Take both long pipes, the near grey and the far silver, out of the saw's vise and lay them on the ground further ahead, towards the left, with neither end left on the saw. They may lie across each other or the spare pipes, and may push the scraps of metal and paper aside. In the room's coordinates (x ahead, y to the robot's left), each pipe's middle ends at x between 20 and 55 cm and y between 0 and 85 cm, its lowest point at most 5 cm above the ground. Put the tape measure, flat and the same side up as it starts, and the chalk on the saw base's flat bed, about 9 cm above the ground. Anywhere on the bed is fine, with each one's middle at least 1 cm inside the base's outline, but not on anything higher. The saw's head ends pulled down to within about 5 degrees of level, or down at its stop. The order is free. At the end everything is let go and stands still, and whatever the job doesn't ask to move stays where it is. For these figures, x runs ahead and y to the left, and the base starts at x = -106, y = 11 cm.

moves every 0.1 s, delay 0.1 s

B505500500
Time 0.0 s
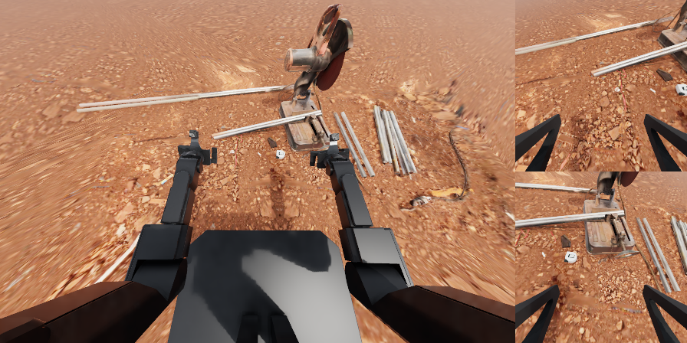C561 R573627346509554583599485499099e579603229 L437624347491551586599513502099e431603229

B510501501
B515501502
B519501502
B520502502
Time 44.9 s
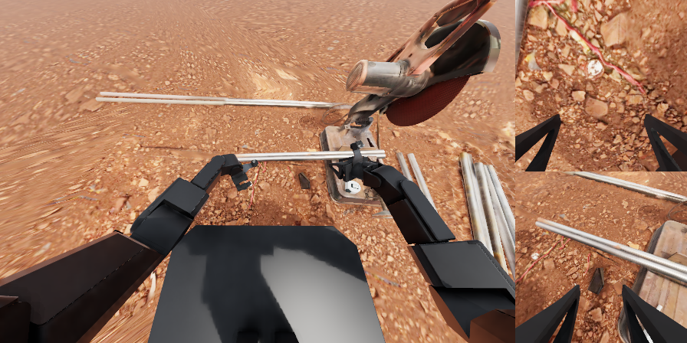C561 R579624329467564570591501542049e614585220 L478663326511599506547500412099e431592262

B516502480
B516502480
B516502480
B516502479
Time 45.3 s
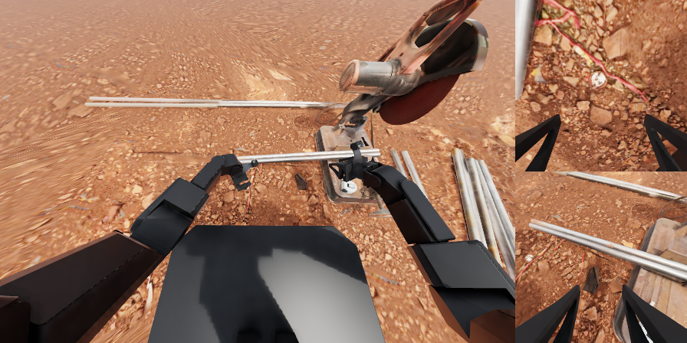C561 R579624329467564570591501542049e614585220 L478663326511599506547500412099e431592262

B516502479
B516502479
B516502479
B516502480
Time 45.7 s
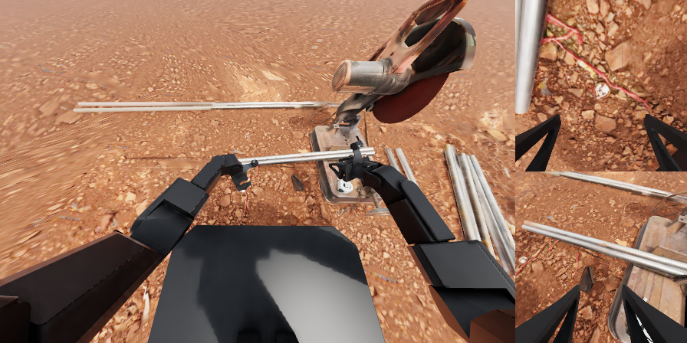C561 R579624329467564570591501542049e614585220 L478663326511599506547500412099e431592262

B516502480
B516502480
B516502480
B516502480
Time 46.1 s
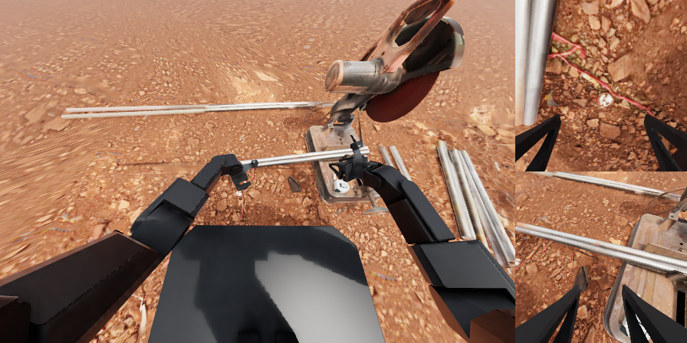C561 R579624329467564570591501542049e614585220 L478663326511599506547500412099e431592262

B516502480
B516502480
B516502480
B516502480
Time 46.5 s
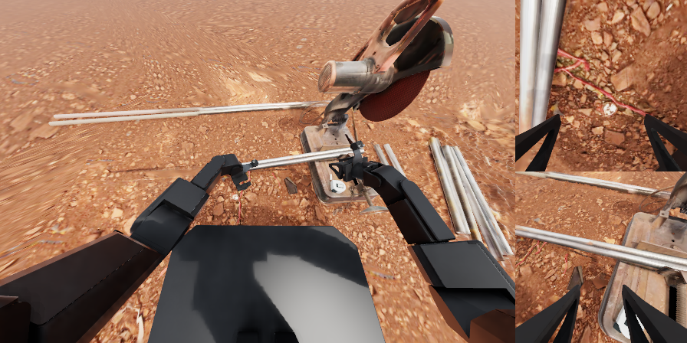C561 R579624329467564570591501542049e614585220 L478663326511599506547500412099e431592262

B516502479
B516502480
B516502479
B515502480
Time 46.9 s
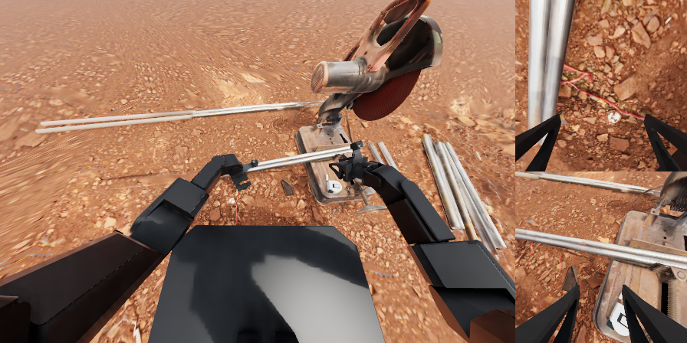C561 R579624329467564570591501542049e614585220 L478663326511599506547500412099e431592262

B515502480
B515502480
B516502480
B516502480
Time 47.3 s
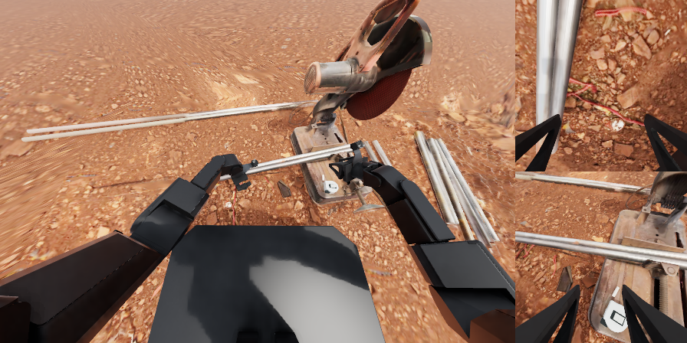C561 R579624329467564570591501542049e614585220 L478663326511599506547500412099e431592262

B516502479
B516502479
B516502479
B516503480
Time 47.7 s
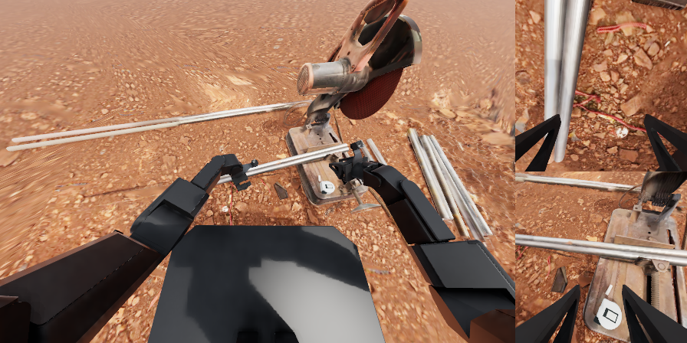C561 R579624329467564570591501542049e614585220 L478663326511599506547500412099e431592262

B516503480
B516503480
B515502480
B515502480
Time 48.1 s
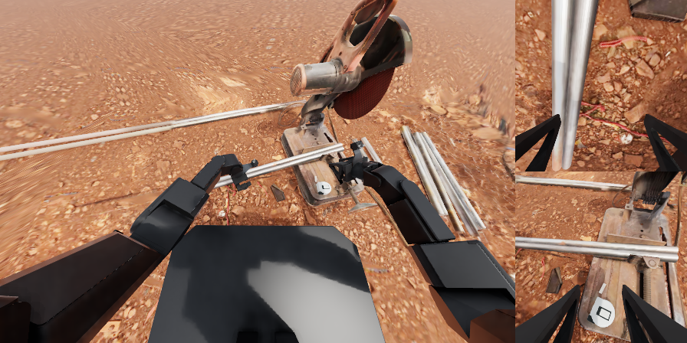C561 R579624329467564570591501542049e614585220 L478663326511599506547500412099e431592262

B515502480
B516502480
B516502480
B516502480
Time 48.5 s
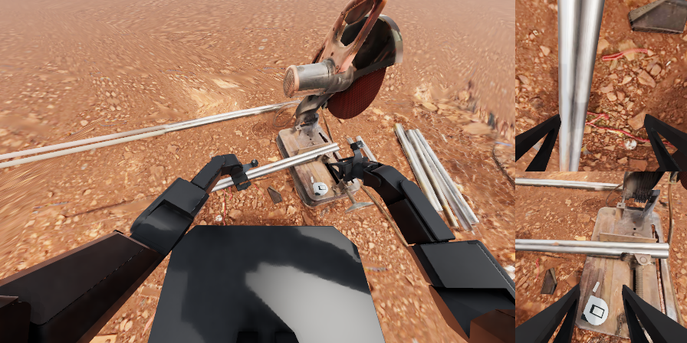C561 R579624329467564570591501542049e614585220 L478663326511599506547500412099e431592262

B516502480
B516502480
B516502480
B516501479
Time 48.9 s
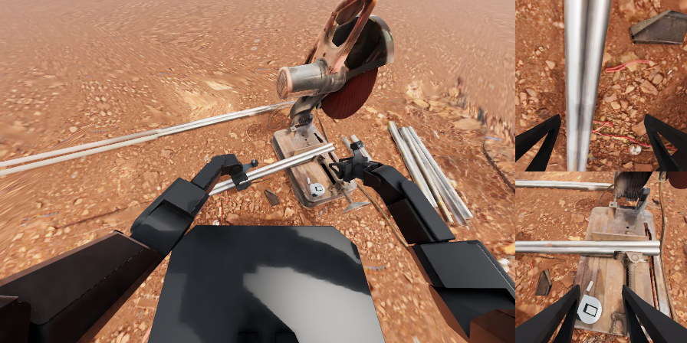C561 R579624329467564570591501542049e614585220 L478663326511599506547500412099e431592262

B516501479
B516501480
B516501480
B516501480
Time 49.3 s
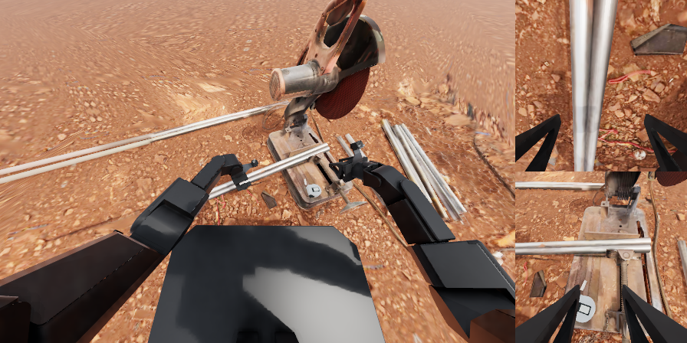C561 R579624329467564570591501542049e614585220 L478663326511599506547500412099e431592262

B516501480
B516501480
B516501479
B516501480
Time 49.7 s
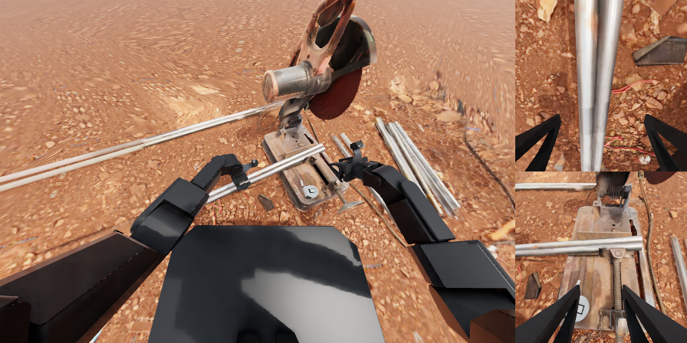C561 R579624329467564570591501542049e614585220 L478663326511599506547500412099e431592262

B516500479
B516500480
B516500480
B512500485
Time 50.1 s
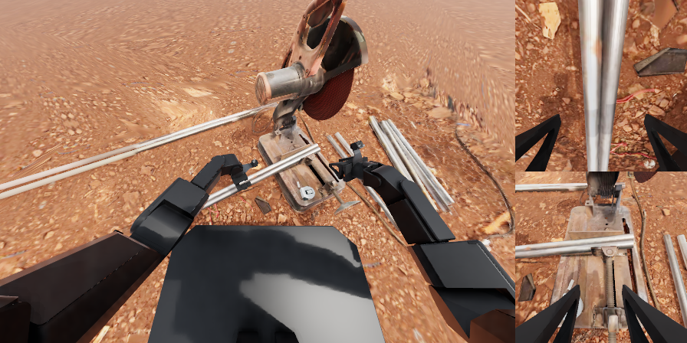C561 R579624329467564570591501542049e614585220 L478663326511599506547500412099e431592261

B508500491
hold
hold
hold
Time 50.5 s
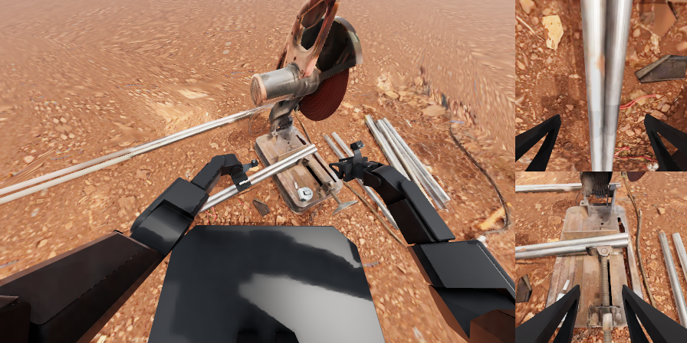C561 R579624329467564570591501542049e614585220 L478663326511599506547500412099e431592262

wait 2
L503511501
L505522502499501500500
L505529500498502501500
L506528498498501501500
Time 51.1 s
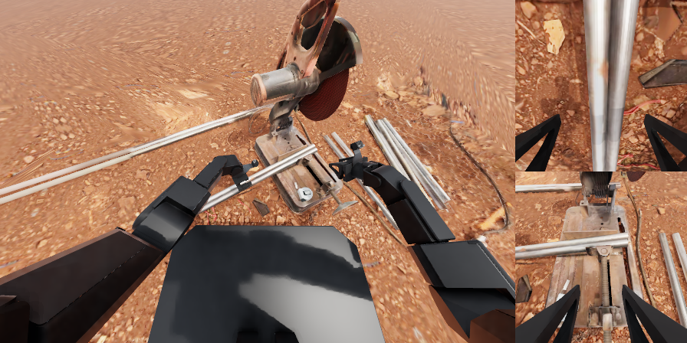C561 R579624329467564570591501542049e614585220 L480667328513599508546501411099e433591264

L504525497497500502500
L502516496498501502500
L502512498
L503512499
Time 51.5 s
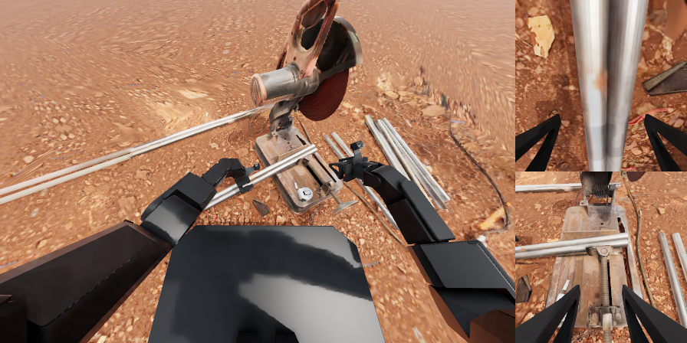C561 R579624329467564570591501542049e614585220 L481674328513599507546500411099e437590268

L503513498
L504512498
L503511499
L502511499
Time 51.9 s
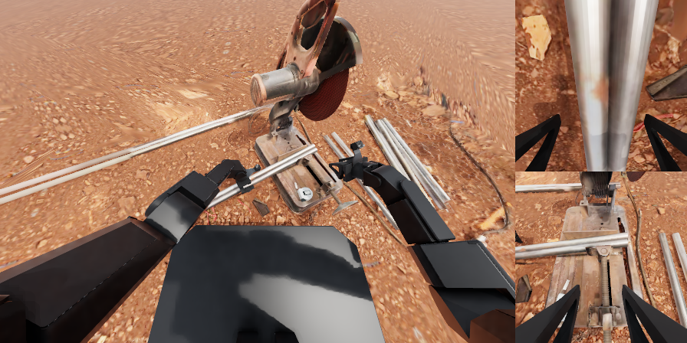C561 R579624329467564570591501542049e614585220 L482677328513599507546501411099e439589271

L503510498
L502509497
L502506497
L501504498
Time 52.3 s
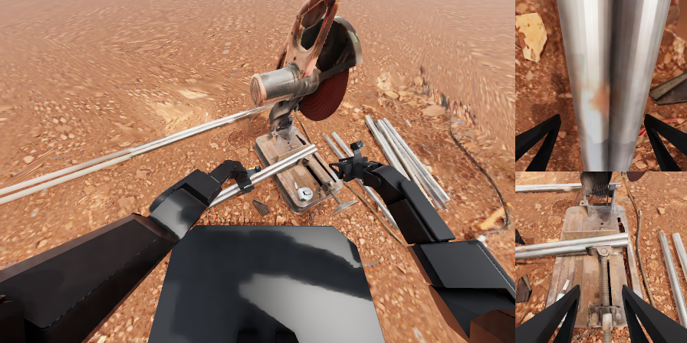C561 R579624329467564570591501542049e614585220 L482680328513599507546500411099e441588273

L501502499
L502502499
L502502499
L502502499
L502501499
L501501500
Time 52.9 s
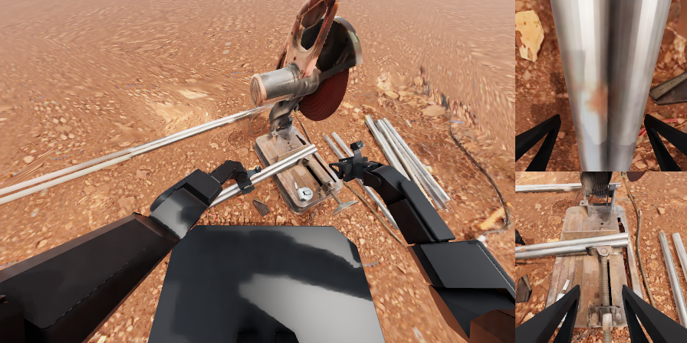C561 R579624329467564570591501542049e614585220 L483680328512599506545500411099e442588273

hold
hold
hold
hold
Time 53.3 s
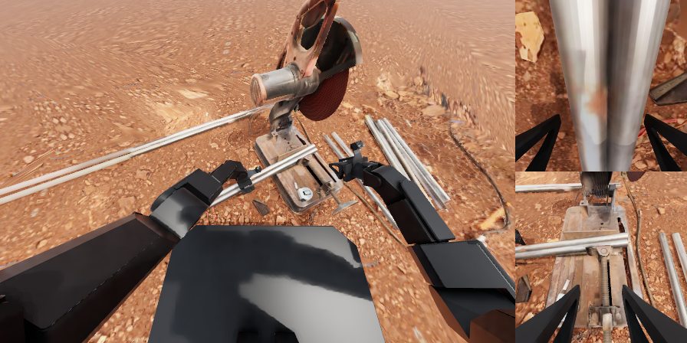C561 R579624329467564570591501542049e614585220 L483680328512599506545500411099e442588273

hold
L500501500500501500460
L500501500500501500460
L500501500499500500460
L500501500500500500460
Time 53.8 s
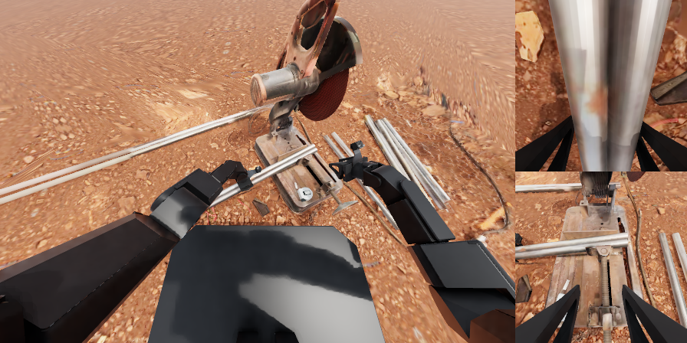C561 R579624329467564570591501542049e614585220 L483681327512599505544499410055e442587273

L498500503501499500460
L498500502501499500460
L499500502501499499460
L498497505501500499490
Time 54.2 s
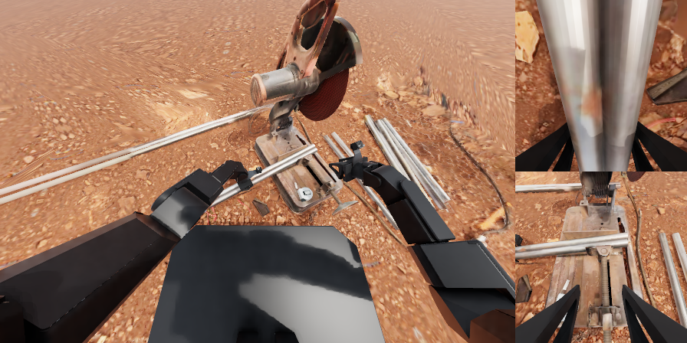C561 R579624329467564570591501542049e614585220 L483681327512599505544500410055e442587273

L496494506
L495491509501501500490
L495489511501502500490
L495485513501503499490
L494481516502504499490
L497474518503503499490
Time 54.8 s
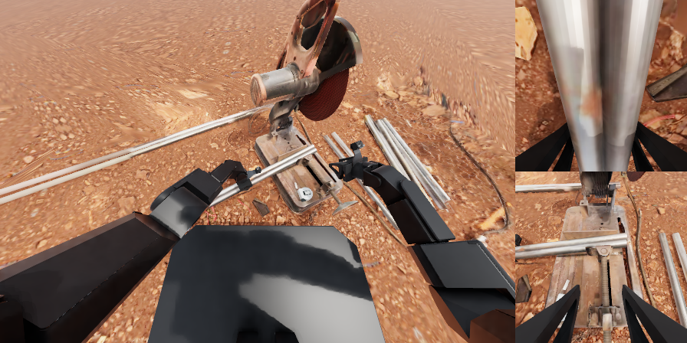C561 R579624329467564570591501542049e614585220 L481680327511599503543498410055e441587273

L502467519504503499490
L506461519505503496490
L508458518506502495490
L501459514508501494490
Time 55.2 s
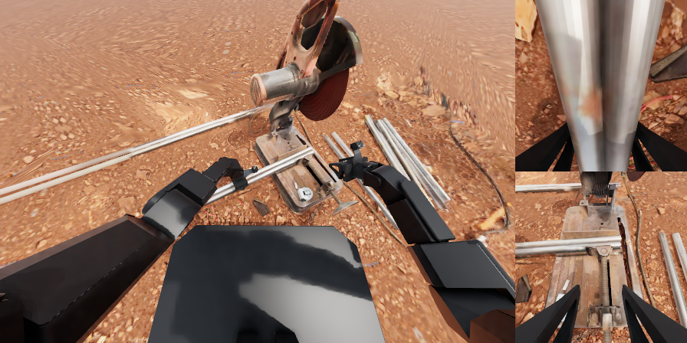C561 R579624329467564570591501542049e614585220 L476676325506600499542496409055e437588271

L493461511508501494490
L485465506508501495490
L477469504507501496490
L475471501507501496490
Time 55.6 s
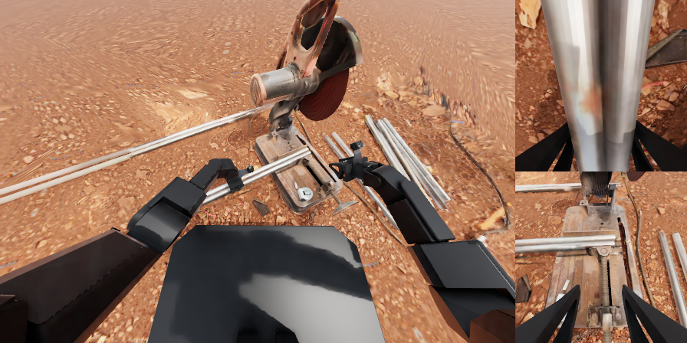C561 R579624329467564570591501542049e614585220 L470670321509600499543496410055e428591262

L476471502507501497490
L476470504508501497490
L476471506508501496490
L475472505508501496490
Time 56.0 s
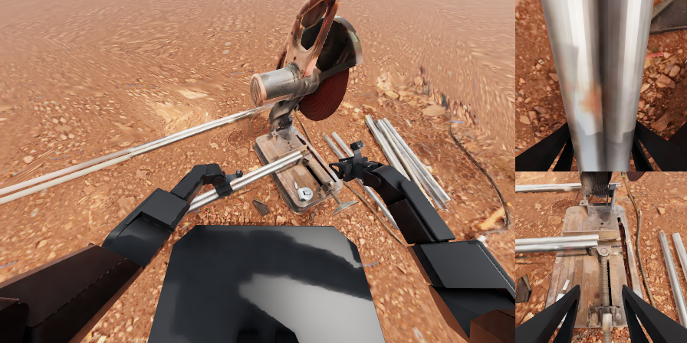C561 R579624329467564570591501542049e614585220 L458668313509600499544495411055e418592252

L472473505508501497490
L471474504507501498490
L469475505507501498490
L469475507508500498490
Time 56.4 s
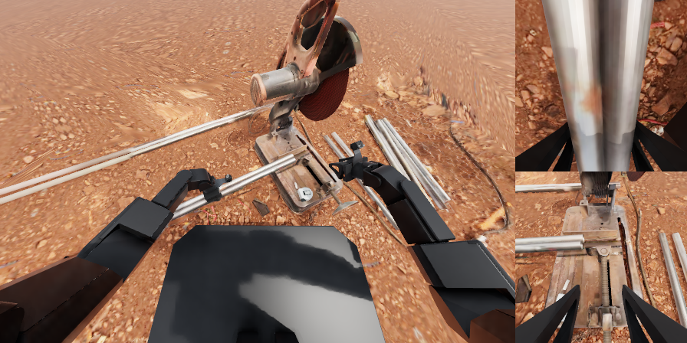C561 R579624329467564570591501542049e614585220 L447667306510600498544494410055e409590245

L467473508508500498490
L466473508508500498490
L465473508508500498490
L464474507508500499490
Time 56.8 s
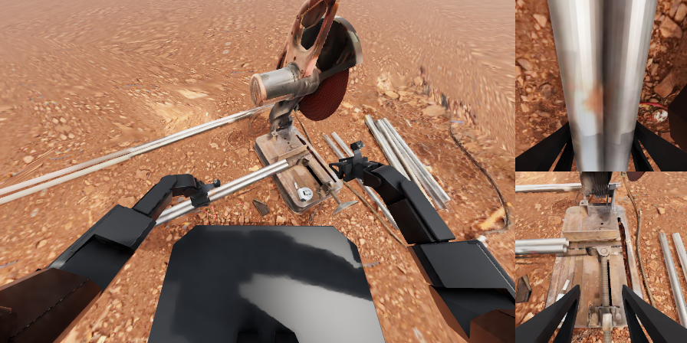C561 R579624329467564570591501542049e614585220 L434666299511599499544494410054e400585238

L464475506507500499490
L464476505507500499490
L463476506507500500490
L461475506507500501490
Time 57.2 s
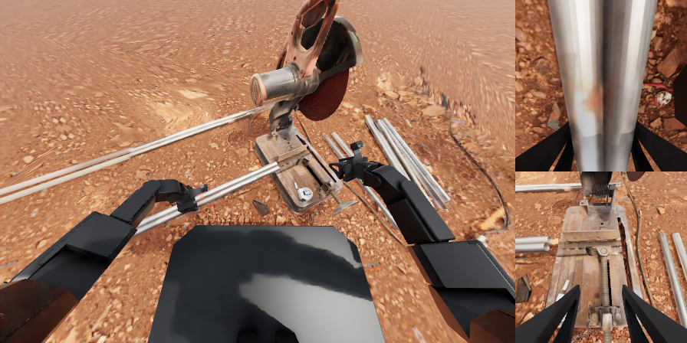C561 R579624329467564570591501542049e614585220 L424666294512599499544494410054e394581233

L460475505507501501490
L460476505507501501490
L460476505506500501490
L459477504506500502490
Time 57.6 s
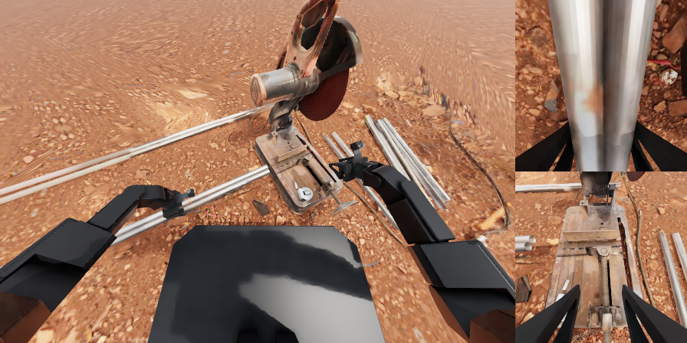C561 R579624329467564570591501542049e614585220 L411665288512599500544494410054e387575229

L457478503506500502490
L454479502504499503490
L452480501504499503490
L451480501504499503490
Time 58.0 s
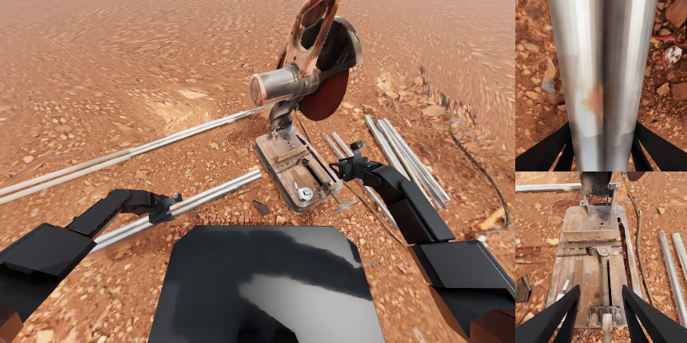C561 R579624329467564570591501542049e614585220 L400664283512599500543495410054e382570226

L452480500504499503490
L451480499504499503490
L451481497503499504490
L453482497502499504490
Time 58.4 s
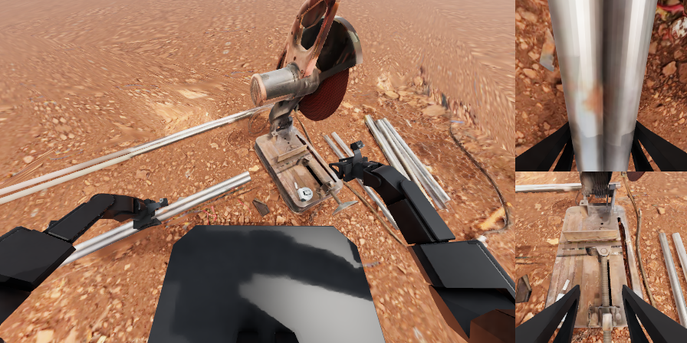C561 R579624329467564570591501542049e614585220 L386663277512599501544496410054e378563224

L457482498502499504490
L461481501503499504490
L471481506503500503490
L473482508503500503490
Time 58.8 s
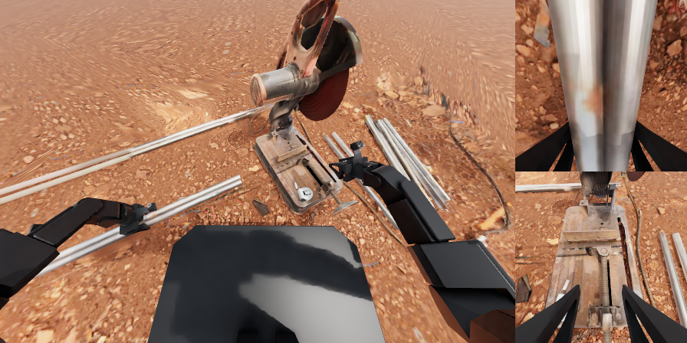C561 R579624329467564570591501542049e614585220 L378663273510599500544496410054e376560223

L474482509504500502490
L472480509504500503490
L470478510504499504490
L470479509503499505490
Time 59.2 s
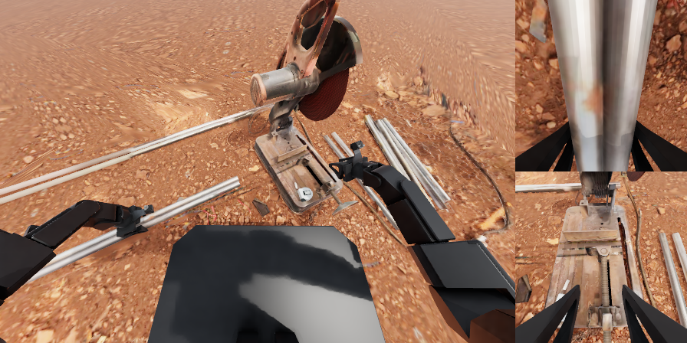C561 R579624329467564570591501542049e614585220 L376663272511599501544496410054e375559223

L471480507502500504490
L473481507503500503490
L473480509503499503490
L475479511503499503490
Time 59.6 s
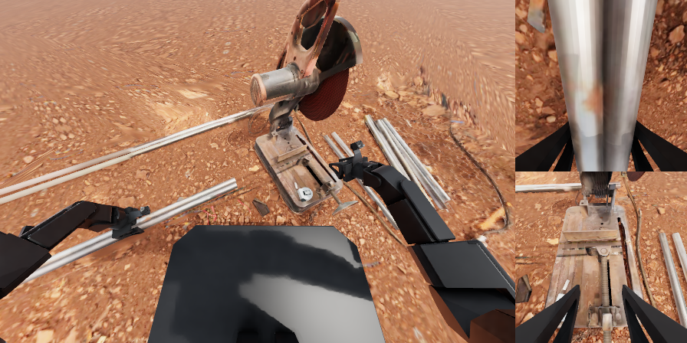C561 R579624329467564570591501542049e614585220 L373663270511599500544495410054e375558223

L477479512504500504490
L479479514504500504490
L480479514504500503490
L481479513503500503490
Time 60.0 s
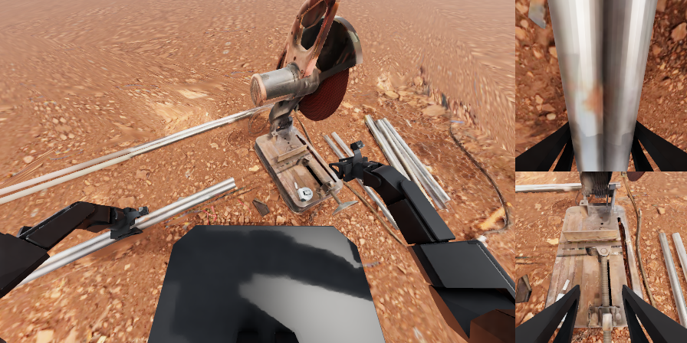C561 R579624329467564570591501542049e614585220 L372663270510599500545496411054e374557223

L482479513503500503490
L484482514504500503490
L492487514504500501490
L502494510
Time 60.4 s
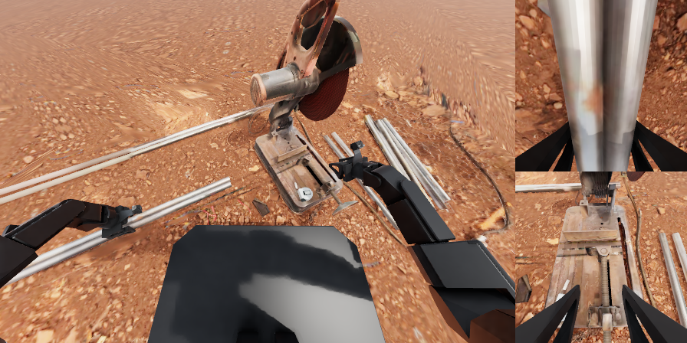C561 R579624329467564570591501542049e614585220 L366659271507600501545498411054e373554223

L506500505
L504501502
L502501501
L502502501
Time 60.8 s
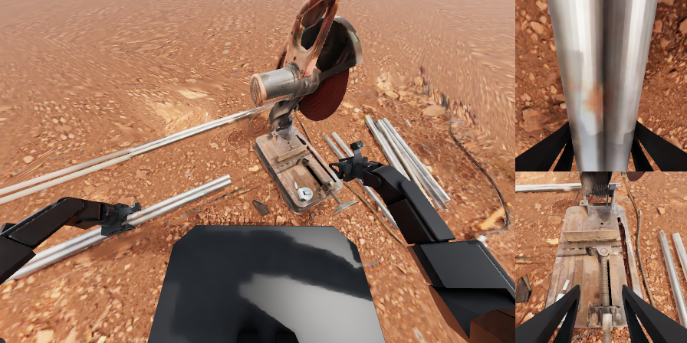C561 R579624329467564570591501542049e614585220 L367658273507600503544500410054e373554223

L502501501
L502501501
hold
hold
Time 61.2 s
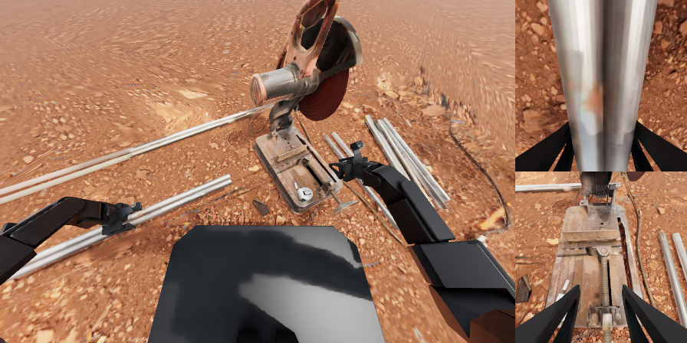C561 R579624329467564570591501542049e614585220 L367658273507600503544500410054e373554224

hold
B503503494
B505507489
B508510484
B509513481
B510514480
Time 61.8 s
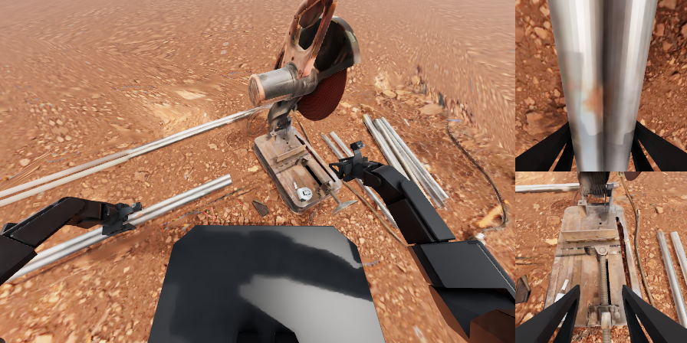C561 R579624329467564570591501542049e614585220 L367658273508600503544499410054e373554223

B510514479
B510514479
B510514480
B510514480
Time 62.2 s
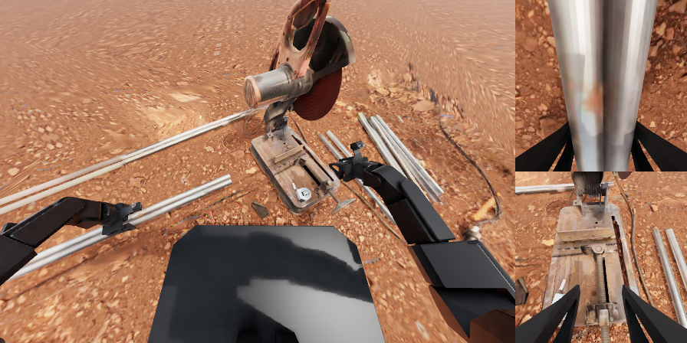C561 R579624329467564570591501542049e614585220 L367658273508600503544499410054e373554223

B510514480
B510515480
B510515480
B510515480
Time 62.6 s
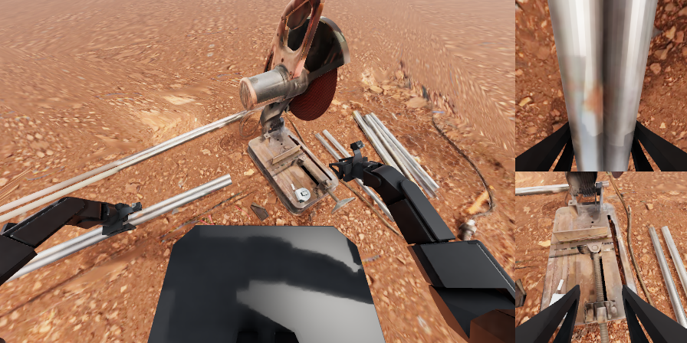C561 R579624329467564570591501542049e614585220 L367658273508600503544499410054e373554223

B510514480
B510514480
B510514480
B510514480
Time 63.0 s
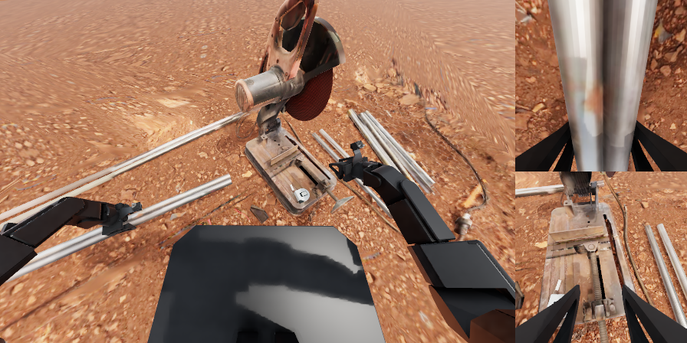C561 R579624329467564570591501542049e614585220 L367658273508600503544499410054e373554223

B510514480
B510514480
B510514480
B510515479
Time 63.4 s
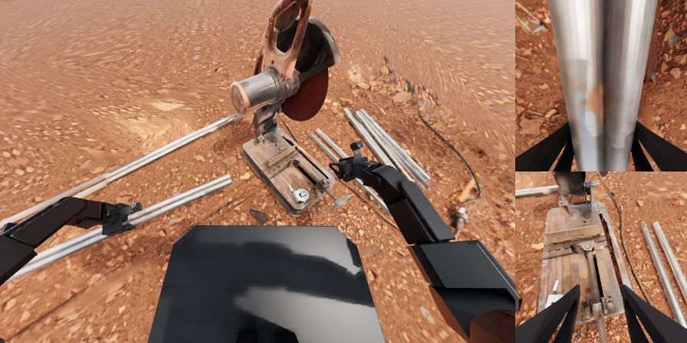C561 R579624329467564570591501542049e614585220 L367658273508600503544499410054e373554223

B510515479
B510515479
B510514480
B510514480
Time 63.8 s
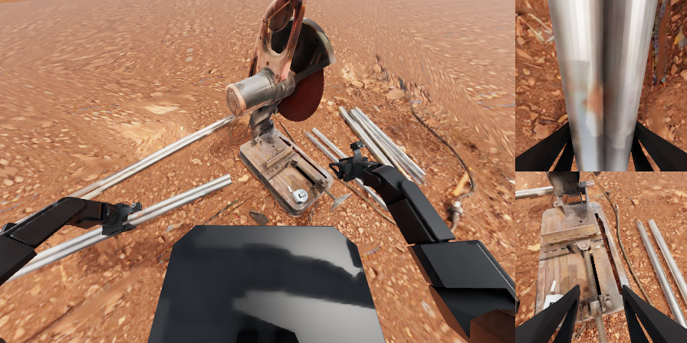C561 R579624329467564570591501542049e614585220 L367658273508600503544499410054e373554223

B510514480
B510514480
B510515480
B510515480
